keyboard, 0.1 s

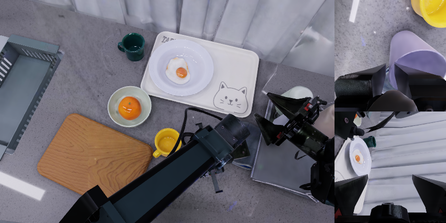R 235 545 218, -71 10 70, 4 -98 18, 84. L 115 680 119, 15 98 9, -21 -6 98, 13. Camera 778, 1 93 36, 100 -1 0

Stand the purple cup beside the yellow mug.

L> a3 r11 s2 z20
